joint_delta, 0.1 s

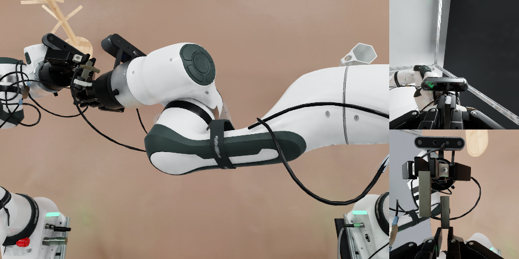R joints 72 23 4 -96 15 170 70, 224 283 398, 13 76 -64, -10 -63 -77, 13. L joints 129 -18 -127 -152 -98 37 66, 317 271 419, -14 -77 62, 13 61 78, 13. Camera -93 20 1037, 36 1 -93, -1 -100 -1

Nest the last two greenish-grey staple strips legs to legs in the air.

R522505475512484494534487 L515456489505521459539487
